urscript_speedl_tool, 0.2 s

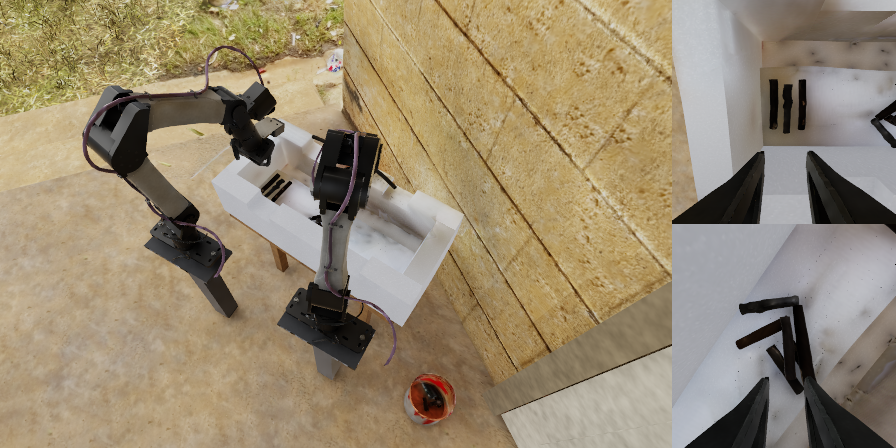R 0 930 615, -37 93 -2, -1 1 100, 25. L -200 854 724, 14 97 19, 81 -1 -58, 30. Camera 1401, 0 85 52, 100 0 0

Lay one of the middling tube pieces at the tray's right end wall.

speedl(in_tool([-0.024, 0.000, 0.052, 0.07, -0.35, -0.18]), a=5) # right
rq_move(185) # right
speedl(in_tool([0.000, 0.000, 0.000, 0.00, 0.00, 0.00]), a=5) # left
rq_move(169) # left
